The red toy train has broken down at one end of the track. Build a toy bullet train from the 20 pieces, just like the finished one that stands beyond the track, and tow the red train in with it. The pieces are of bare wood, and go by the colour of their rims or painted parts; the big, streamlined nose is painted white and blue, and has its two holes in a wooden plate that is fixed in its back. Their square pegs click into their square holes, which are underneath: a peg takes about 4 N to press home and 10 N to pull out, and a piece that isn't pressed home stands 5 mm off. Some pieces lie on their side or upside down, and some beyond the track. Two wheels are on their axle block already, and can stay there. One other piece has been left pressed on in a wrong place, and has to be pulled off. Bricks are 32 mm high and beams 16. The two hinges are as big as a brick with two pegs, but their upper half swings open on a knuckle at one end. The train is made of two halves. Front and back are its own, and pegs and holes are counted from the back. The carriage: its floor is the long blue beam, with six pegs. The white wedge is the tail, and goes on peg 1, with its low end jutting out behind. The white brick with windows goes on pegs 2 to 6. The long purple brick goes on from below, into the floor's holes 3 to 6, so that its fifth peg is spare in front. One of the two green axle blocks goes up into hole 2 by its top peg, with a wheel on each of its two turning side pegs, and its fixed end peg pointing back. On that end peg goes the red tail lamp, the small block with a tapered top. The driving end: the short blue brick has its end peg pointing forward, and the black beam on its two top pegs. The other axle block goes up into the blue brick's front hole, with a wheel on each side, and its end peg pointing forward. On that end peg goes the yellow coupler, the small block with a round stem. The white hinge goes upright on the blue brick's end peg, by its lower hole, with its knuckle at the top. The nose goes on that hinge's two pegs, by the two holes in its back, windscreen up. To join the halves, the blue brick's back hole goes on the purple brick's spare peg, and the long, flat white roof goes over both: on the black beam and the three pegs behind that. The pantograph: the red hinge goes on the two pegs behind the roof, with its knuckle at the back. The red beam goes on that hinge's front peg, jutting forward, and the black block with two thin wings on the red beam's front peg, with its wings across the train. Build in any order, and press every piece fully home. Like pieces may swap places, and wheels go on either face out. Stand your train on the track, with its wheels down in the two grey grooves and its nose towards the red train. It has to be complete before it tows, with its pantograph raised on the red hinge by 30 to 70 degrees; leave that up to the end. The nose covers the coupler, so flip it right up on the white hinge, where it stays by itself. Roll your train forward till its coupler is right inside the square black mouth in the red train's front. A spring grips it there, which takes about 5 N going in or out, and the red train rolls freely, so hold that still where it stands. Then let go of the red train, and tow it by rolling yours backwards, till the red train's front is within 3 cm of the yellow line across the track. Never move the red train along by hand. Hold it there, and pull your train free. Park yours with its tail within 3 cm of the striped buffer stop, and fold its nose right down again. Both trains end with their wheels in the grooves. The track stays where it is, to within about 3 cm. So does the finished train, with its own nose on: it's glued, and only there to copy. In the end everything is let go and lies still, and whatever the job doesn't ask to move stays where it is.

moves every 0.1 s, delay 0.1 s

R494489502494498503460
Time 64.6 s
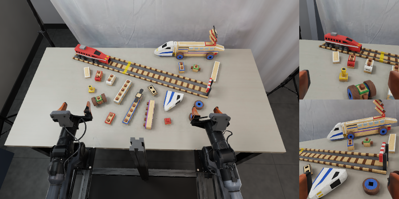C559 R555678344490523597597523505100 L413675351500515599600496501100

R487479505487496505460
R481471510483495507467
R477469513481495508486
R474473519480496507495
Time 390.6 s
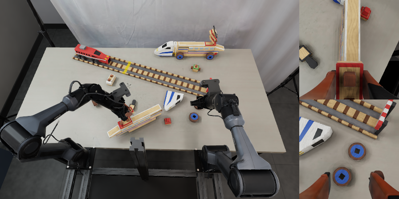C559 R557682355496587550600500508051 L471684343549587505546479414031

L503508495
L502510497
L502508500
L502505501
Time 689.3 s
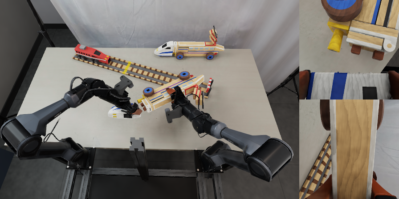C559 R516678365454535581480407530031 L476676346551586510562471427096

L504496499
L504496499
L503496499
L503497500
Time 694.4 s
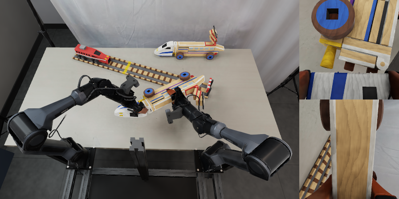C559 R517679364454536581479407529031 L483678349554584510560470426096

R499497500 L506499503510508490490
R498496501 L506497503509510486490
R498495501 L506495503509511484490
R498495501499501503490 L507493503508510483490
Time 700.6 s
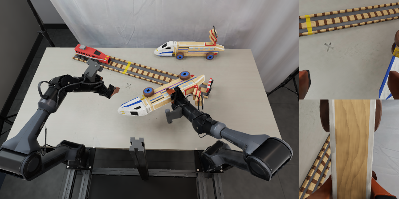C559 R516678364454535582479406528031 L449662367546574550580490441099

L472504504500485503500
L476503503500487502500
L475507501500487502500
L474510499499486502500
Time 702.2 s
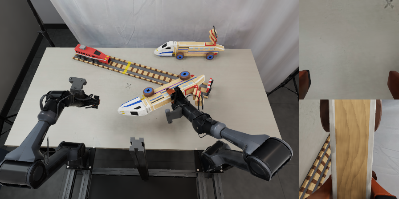C559 R516678364454535582479406528031 L422683360508588546598500482099

L497496504503497499500
L497496504503497499500
L498495504503497499500
L500493505504498499500
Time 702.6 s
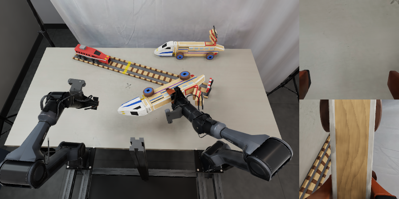C559 R516678364454535582479406528031 L420686359506589545599501484099

L502491506504498499500
L502490507505499499500
L503490508505499498500
L504490508504500498500
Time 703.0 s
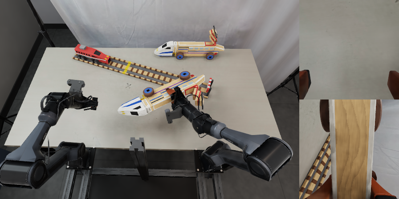C559 R516678364454535582479406528031 L419686359504589545599502486099

L504490507504500498500
L503491506504500498500
L503492506503500498500
L503494504
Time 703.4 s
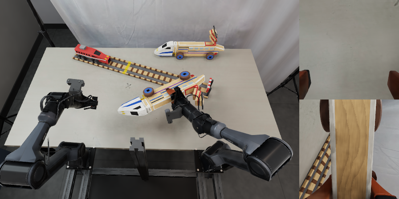C559 R516678364454535582479406528031 L419685360505588547599502487099

L502497502
hold
hold
hold
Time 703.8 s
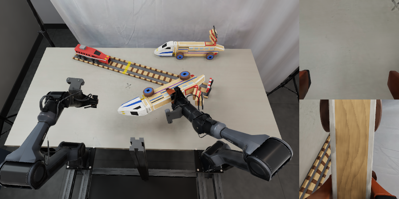C559 R516678364454535582479406528031 L420684361506588548599501487099

R490503503496496495490
R481506506492493489490
R477507508488491484490
R478509508488491482490
R486508504491493486490
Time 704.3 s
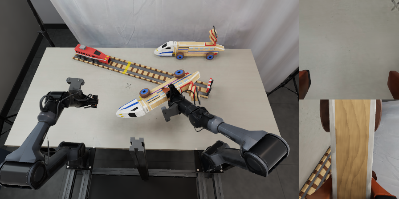C559 R511678366452546575468411533031 L420684361506588548599501487099

R490509503491493485490
R491509503489493483490
R493506503492494486490
R496506502491494485490
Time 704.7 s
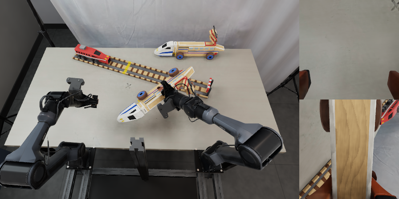C559 R507680368455560567452421538031 L420684361506588548599501487099

R497506502489494483490
R500505502488494480490
R504504501488493478490
R509503500487494477490
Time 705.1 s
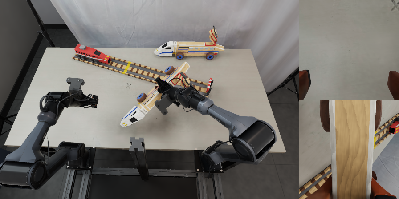C559 R506680369462573557437434542031 L420684361506588548599501487099

R513502499487495476490
R512503498490497482490
R510504497493498489490
R507506496495499494490
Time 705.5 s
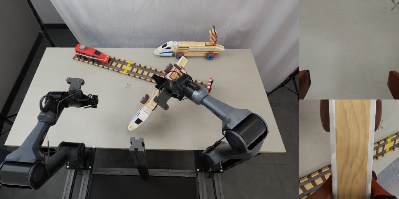C559 R507679371474584548424452543031 L420684361506588548599501487099

R506506495496500496490
R505506496496500496490
R505506496496501497490
R504505497497500497490
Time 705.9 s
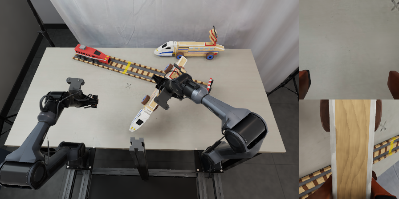C559 R508679370476585546422454543031 L420684361506588548599501487099

R503503498
R502501499
hold
hold
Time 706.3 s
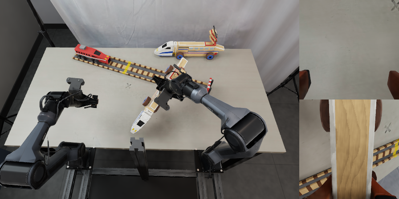C559 R509680369477587544422457544031 L420684361506588548599501487099

hold
L511508499496506498460
L523516497491511496460
L533520495488515494460
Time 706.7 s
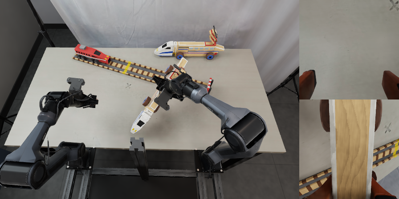C559 R509680369477587544421457544031 L421684360508588547599500484075

L537523493486517493460
L539521491486518492460
L539520490487518491470
L540519489487518490486
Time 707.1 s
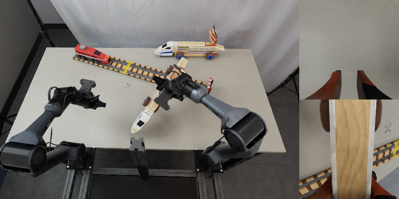C559 R509680369477587544421457544031 L432692359521593530594489468013

L541518488487518489500
L542517486487518489500
L542516485488518488500
L543515484488518487500
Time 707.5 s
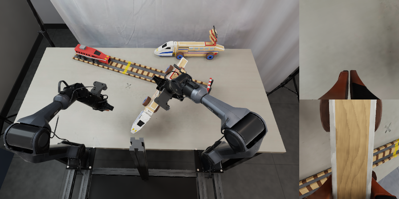C559 R509680369477587544422457544031 L444698356535593512584473453002

L543515483488517486500
L541513483489516486500
L536510485491513488500
L531507487493511489500
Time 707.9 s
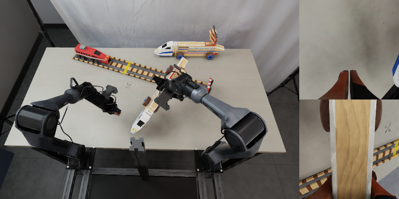C559 R509680369477587544421457544031 L457704351548587493571457445002

L522504489495508492500
L518503490496507493500
L516503491496506494500
L516503491496506494500
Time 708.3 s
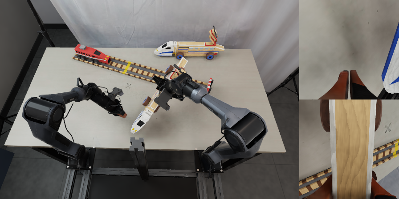C559 R509680369477587544421457544031 L462706350554583486564449442002

L514502491496505495500
L513501491496505495500
L512501491496504495500
L512501492496504495500
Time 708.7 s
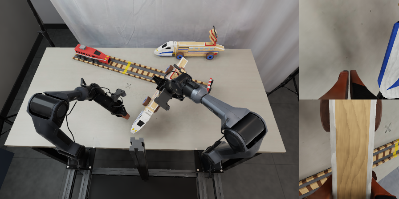C559 R509680369477587544421457544031 L466708348557580482559445441002

L512501491496504496500
L509499492497504497500
L506498493498503498500
L504498494498503498500
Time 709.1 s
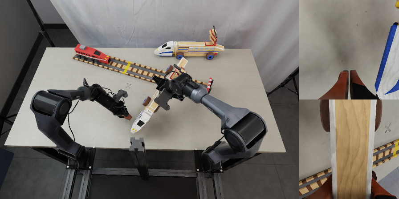C559 R509680369477587544421457544031 L469709348559578479556442441002

L504498494498503498500
L504498494498502498500
L504498494498502498500
L503499495
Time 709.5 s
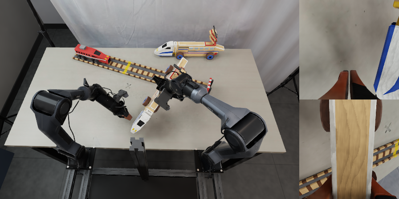C559 R509680369477587544421457544031 L469708347559578478555441441002

L501499496
L500500497
hold
hold
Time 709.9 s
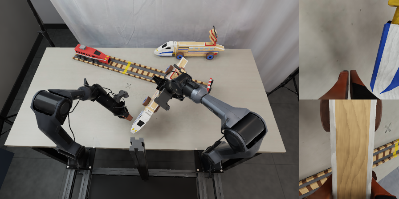C559 R509680369477587544421457544031 L470708346560577477554440441002

hold
L509510494
L519520488499499501500
L517519491
L510511495
L505503498
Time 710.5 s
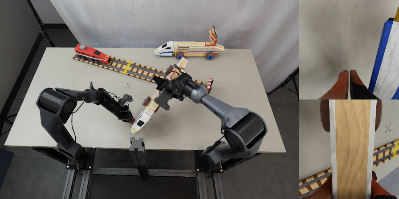C559 R509680369477587544421457544031 L475712342560576475553439441002

L499498490
L495494482
L492490478
L491489477
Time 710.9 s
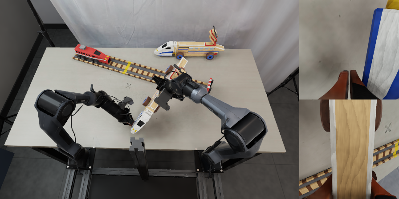C559 R509680369477587544421457544031 L475711338559577475553439441002

L493487476
L495485476
L496484476
L496483477
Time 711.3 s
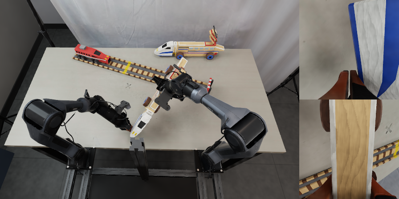C559 R509680369478587544421458544031 L473708331560577476554440441002

L498480478
L500478478
L501476478
L502475479
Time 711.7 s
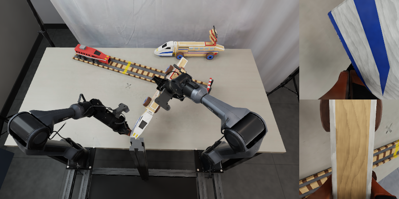C559 R509680369478587544421458544031 L472701323560577477554440441002

L504473483
L507471486
L508469489
L509469491
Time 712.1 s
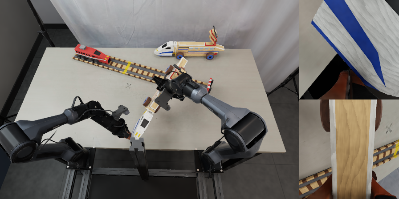C559 R509680369478587544421458544031 L473693317559577476554440441002

L511469495
L513468498
L514468500
L515467502
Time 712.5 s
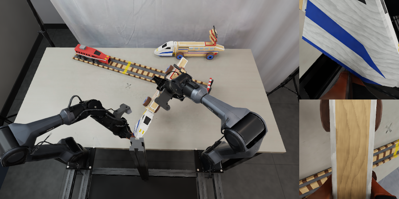C559 R509680369478587544421457544031 L477683313558577475554440441002

L514475507
L512482512
L508491512
L505496510
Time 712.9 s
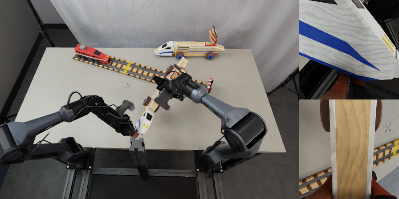C559 R509680369477587545422457544031 L480676313559577474554439441002

L498501503501498499500
L494503497501497499500
L480492498502498499500
L469478501502497499500
